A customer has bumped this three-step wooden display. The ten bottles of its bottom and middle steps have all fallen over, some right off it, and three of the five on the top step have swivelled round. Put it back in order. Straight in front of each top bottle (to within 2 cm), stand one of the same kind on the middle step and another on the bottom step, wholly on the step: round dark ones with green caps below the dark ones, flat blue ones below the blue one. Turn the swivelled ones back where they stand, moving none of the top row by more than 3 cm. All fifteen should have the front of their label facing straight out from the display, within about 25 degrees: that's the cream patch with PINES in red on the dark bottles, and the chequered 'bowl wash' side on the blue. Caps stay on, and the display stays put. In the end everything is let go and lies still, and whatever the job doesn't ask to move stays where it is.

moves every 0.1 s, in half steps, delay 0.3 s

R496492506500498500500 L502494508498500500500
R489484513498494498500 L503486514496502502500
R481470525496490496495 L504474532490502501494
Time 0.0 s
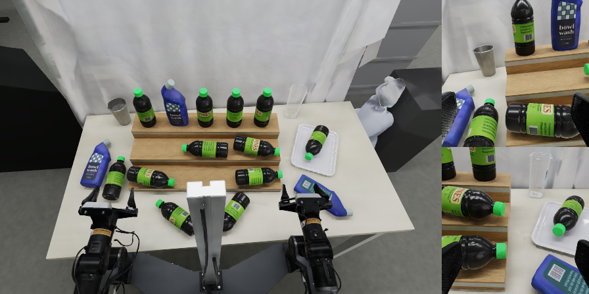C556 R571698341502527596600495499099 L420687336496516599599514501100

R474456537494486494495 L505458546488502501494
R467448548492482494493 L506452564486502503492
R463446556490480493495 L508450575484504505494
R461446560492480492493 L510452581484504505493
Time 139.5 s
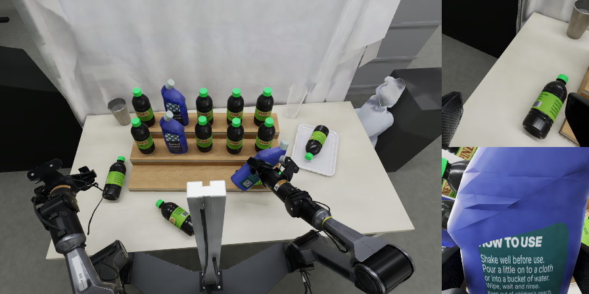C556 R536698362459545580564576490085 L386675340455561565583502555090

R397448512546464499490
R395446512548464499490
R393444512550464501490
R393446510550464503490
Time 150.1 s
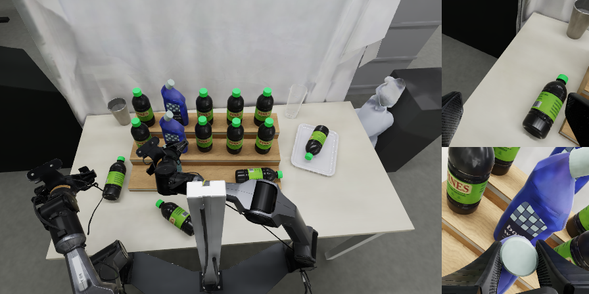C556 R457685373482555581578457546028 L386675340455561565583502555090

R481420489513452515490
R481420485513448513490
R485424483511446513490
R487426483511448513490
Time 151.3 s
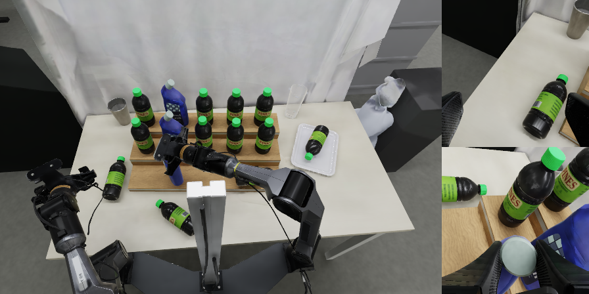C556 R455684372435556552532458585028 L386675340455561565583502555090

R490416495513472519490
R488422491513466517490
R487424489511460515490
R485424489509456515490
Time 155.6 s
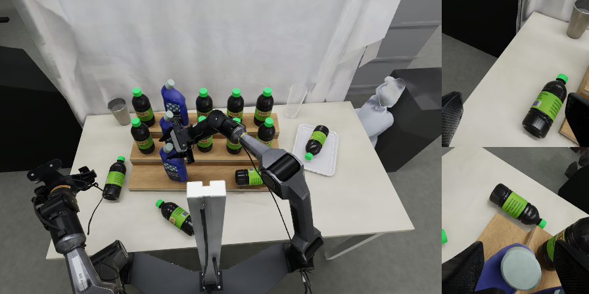C556 R456685369417555490462459583061 L387675340456562565583501555090

R549484515478530497500 L563556491476500459500
R545498512472538494500 L568560494472500456500
R543504512470540494500 L569560492472500458500
R543504516470542494505 L571558492470498460500
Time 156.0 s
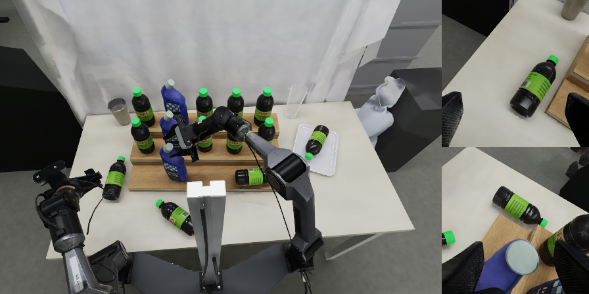C556 R460681369417554489465463586061 L393680338466572560583493556090

R545504516470542494505 L573558492470498460500
R547508517470542494505 L575556492470496460500
R549510517470542494500 L575554492470496462500
R551514515472542494500 L577554492470496464500
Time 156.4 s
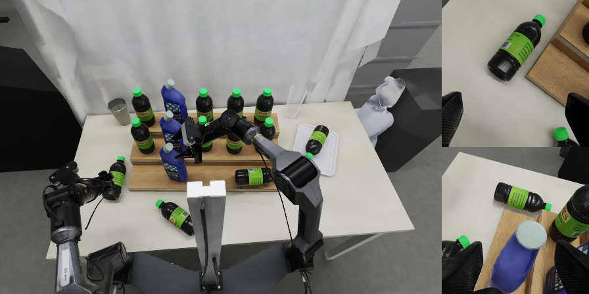C556 R467681369417556496484484597065 L405690337486587547580482558090

R551514515472542494500 L579554490468496464500
R551516513472542494500 L579554488468494466500
R551516513472542494500 L579556484466494468500
R553518511472542494505 L581556482464494470500
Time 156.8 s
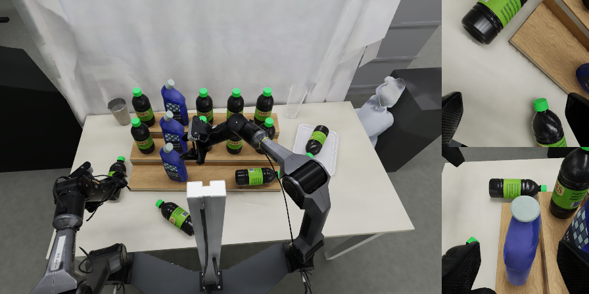C556 R472682369418558502503500600067 L415697337501594535576476561090

R553518511472542496505 L581556480464494470500
R553518511474542497505 L579556480464494470500
R553518511474542497500 L579554482465494472500
R555518511474542497500 L579552484465494474500
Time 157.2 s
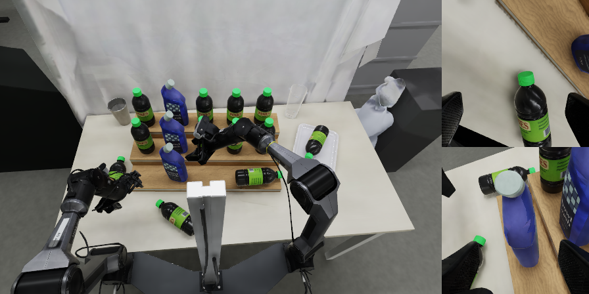C556 R478685369421561509525518595070 L428705337517597519570474567090

R555520511472542496500 L579552484465492476500
R556522509472542496500 L579554482463492476500
R556522509474542497500 L577556482463492476500
R556522507474542497505 L573560480461492478500
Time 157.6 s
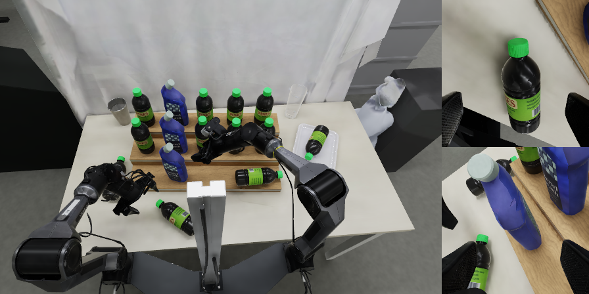C556 R486688369425564515547536581073 L442713335533594500563478574090

R556522507474542497505 L569564480461492478500
R558522507474544497505 L547546483473494486500
R558522507476542497500 L525524485486498493500
R558522507476542497500 L509510486494500498500
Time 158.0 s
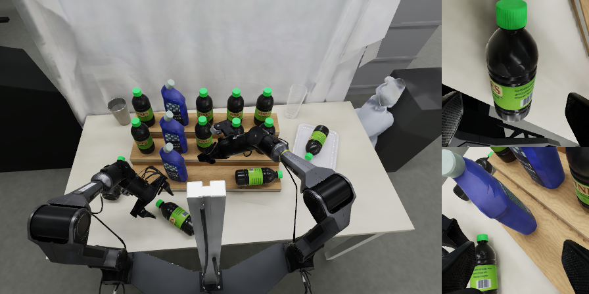C556 R493691369430568519563548560077 L454723334545588484556486582090

R558522505476542497500 L503508486
R558524505476542499500 L503508486
R558524505476542499500 L501508486494502500500
R556524505476542499505 L501506488
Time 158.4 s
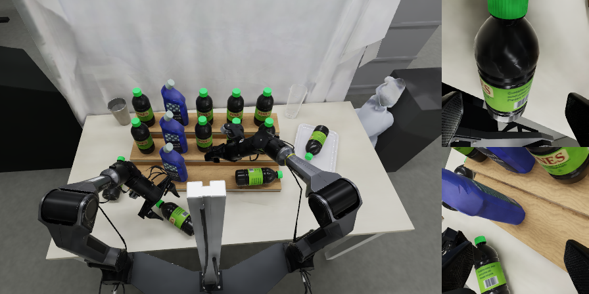C556 R500694369434572522574555539080 L457725334548586482554487583090

R556524503476542499505 L500504492
R556524503476542497505 L502502494
R558526503476542497500 L502500496
R556526501476542499500
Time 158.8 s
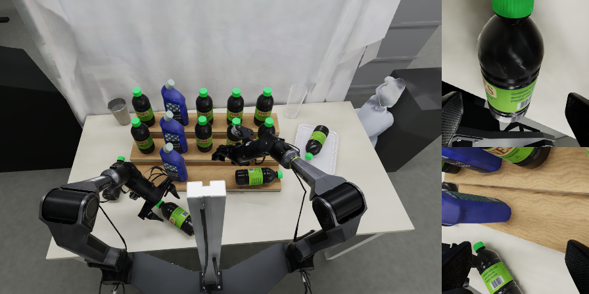C556 R508698368440576524579560508084 L457726332548585480555489583090

R556526499476542499500
R556526497474542499500
R554524497474540499500
R554526495474540497500
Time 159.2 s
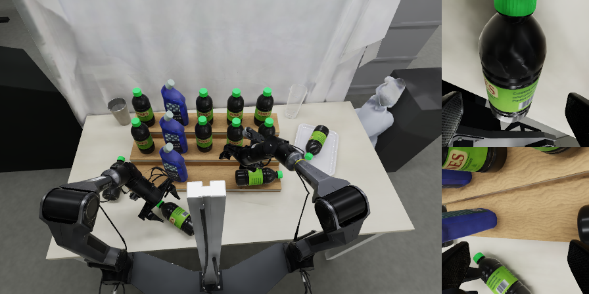C556 R514701368445580525578560483086 L457726332548585479555489583090

R554528493474540497500
R554528493474540497500
R554528493474540499500
R552528493474540499500
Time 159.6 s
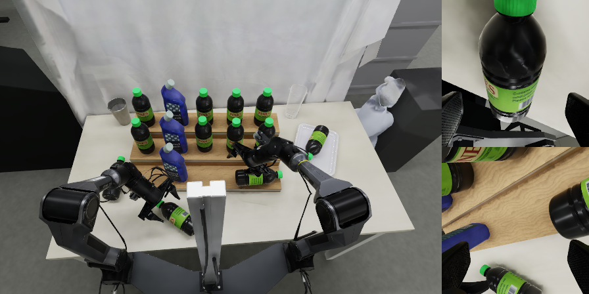C556 R521705368450583524571555456086 L457726332548585479555489583090

R551528491472540498500
R549530491472540496500
R549532491472540496500
R546536493470540496500
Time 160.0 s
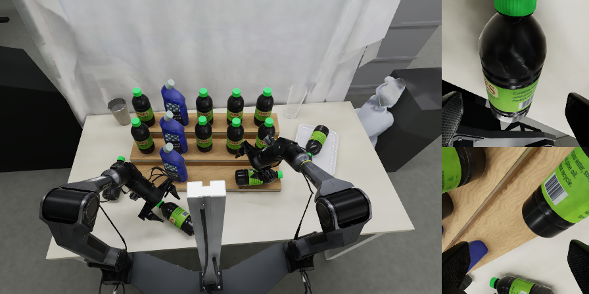C556 R528708367455586522557547433086 L457726332548585479555489583090

R546536493470538498500
R534528494478526497500
R530524494482524497500
R528522496482522497500
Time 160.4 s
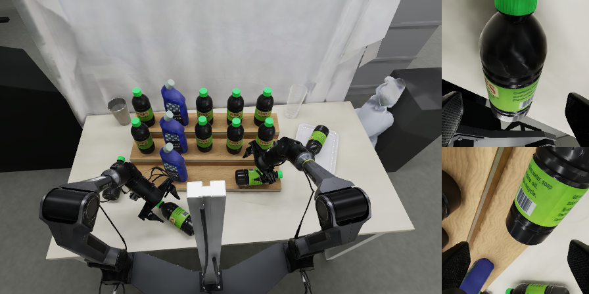C556 R535712367459589519536535413086 L457726332548585479555489583090

R530522496482524497500
R526520495486518495500
R524518499486518495500
R524518499486520497500
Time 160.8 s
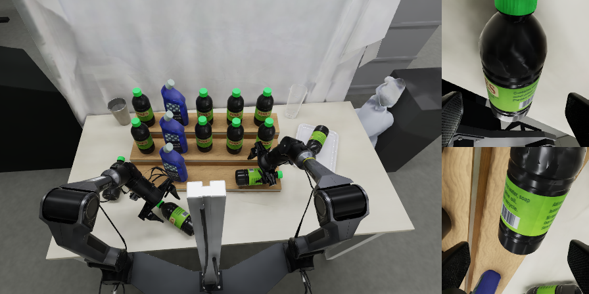C556 R538715366461591515524525406086 L457726332548585479555489583090

R524520499484522497500
R522516499486518497500
R518512499492510496500
R516508499496504496500
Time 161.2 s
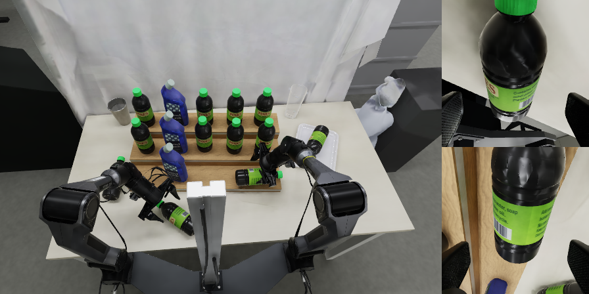C556 R540717366462592512513518403086 L457726332548585479555489583090

R514506499
R512506499
R512506499
R510506501
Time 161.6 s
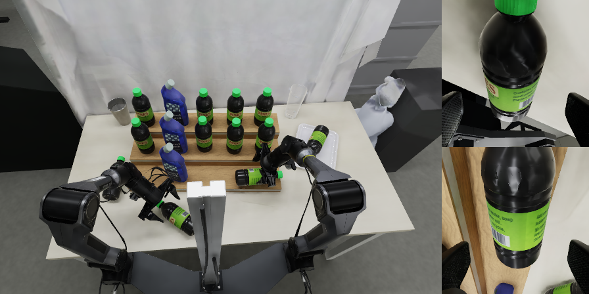C556 R540718366462592511509515401086 L457726332548585479555489583090

R508504500
R504504498
hold
hold
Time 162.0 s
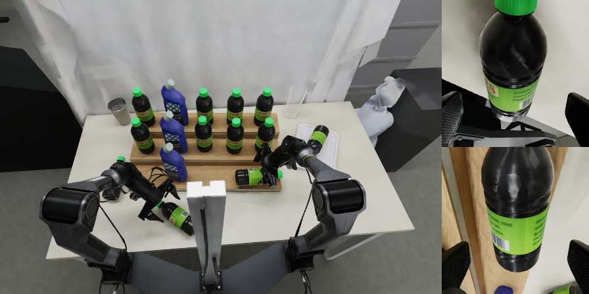C556 R542719366464593510509514401086 L457726332548585479555489583090

hold
L504512502
L508522504504500498500
L512540505506498498500
L514554507508498500500
L516562505506498500500
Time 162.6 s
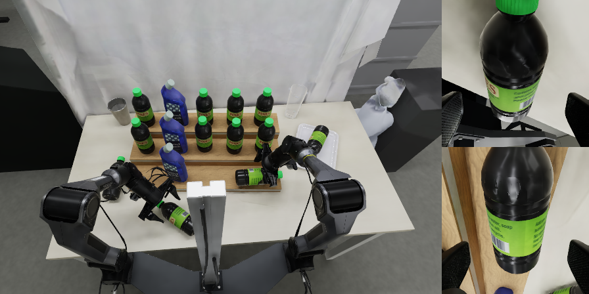C556 R542719366464593510509514401086 L457726332548585478555490583090

L516564503
L514554499504500502500
L510546499
L504528500
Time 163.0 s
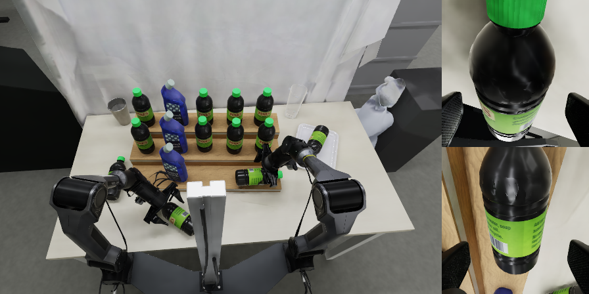C556 R542719365464593510509514401086 L461736331550584479555488583090

L498516502
L496506502
L494504502
L494504502
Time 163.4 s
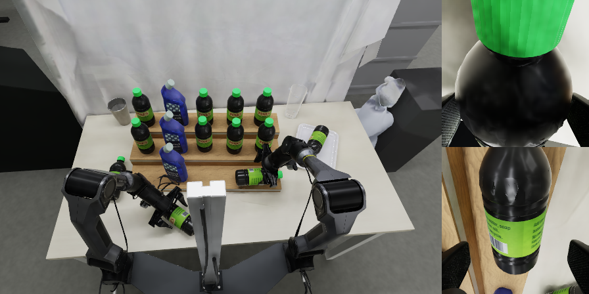C556 R542719365464593510509514401086 L462741331549585480555488583090

L494504502
L496504502500500502460
L498502502500500502460
L498502502500500500464
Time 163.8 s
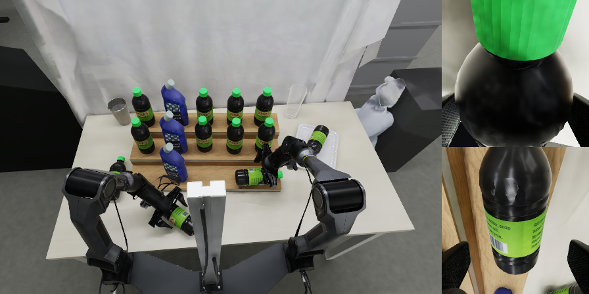C556 R542719365464593510509514401086 L462741331549585480555488583090

L498500502500500500473
L498500502500500500473
L500500502500500500474
L500488500
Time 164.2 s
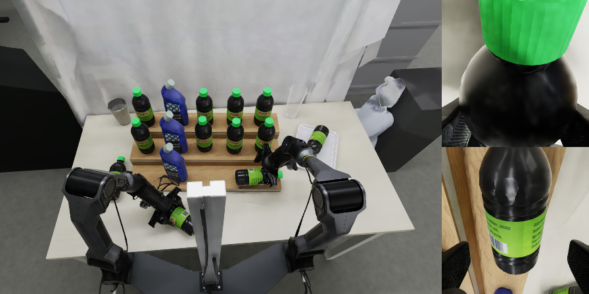C556 R542719365464593510509514401086 L462741331549585480555488583065

L500474498
L500446500
L504422502
L510432501
L512452499496500494490
L512472497498502494490
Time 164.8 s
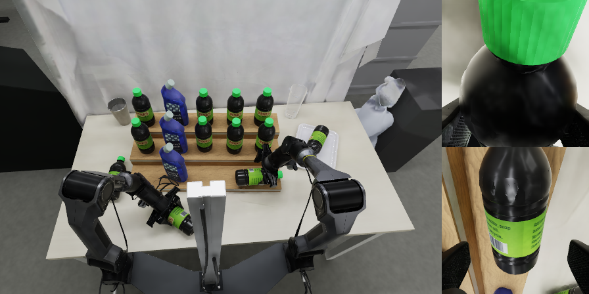C556 R542719365464593510509514401086 L460737331546587481556489582065

L512476499498502494490
L512476501500500492490
L512476503500500492490
L512482503500500494490
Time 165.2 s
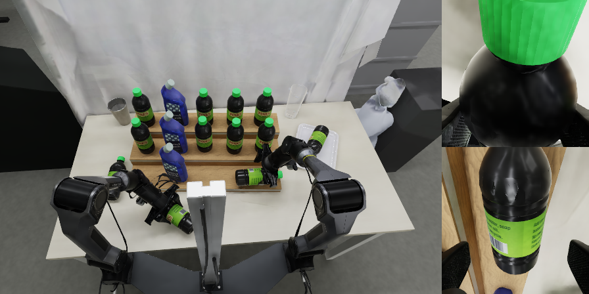C556 R542719365464593510509514401086 L460734330546587480556490582065

L510488503
L506494502
L502496500
hold
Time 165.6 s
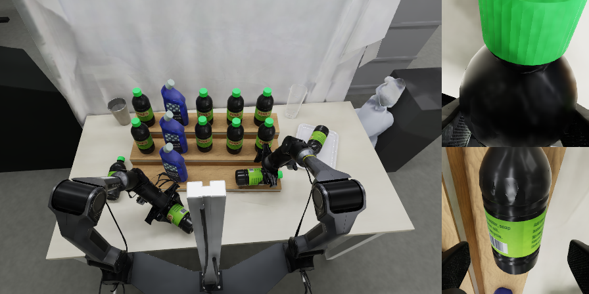C556 R542719365464593510509514401086 L461732331547586480556488582065

hold
hold
hold
L496498506506502502490
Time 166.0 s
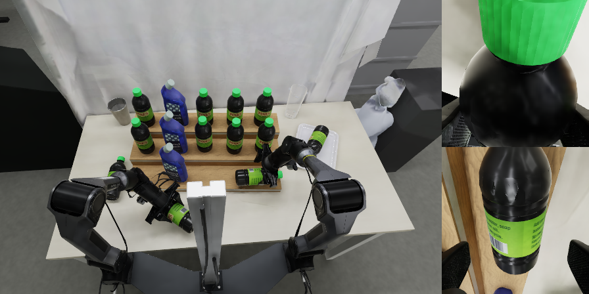C556 R542719365464593510509514401086 L462731331548585480556488582065

L491496512512502503490
L485492523522504505490
L476490533532508510490
L463486546541510512490
L455482556547510515490
L448480563549510517490
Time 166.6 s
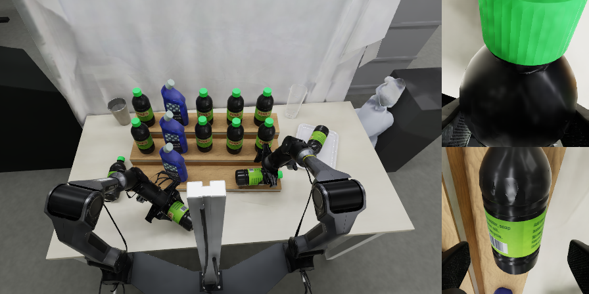C556 R542719365464593510509514401086 L462729333548586485556483581065

L444478569551510519490
L442474573553510521490
L440472577555510521490
L436468575555508523490
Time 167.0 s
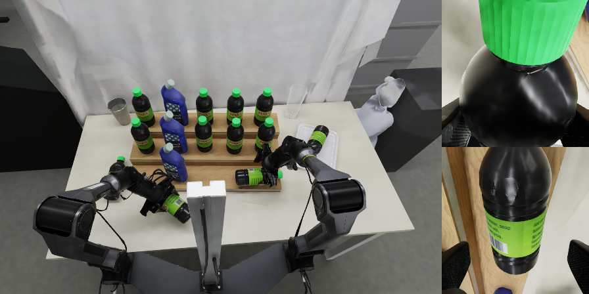C556 R542719365464593510509514401086 L456725340543590503561468573065

L434466571553508525490
L430462564553506527490
L429460558555504529490
L427458554554504533490
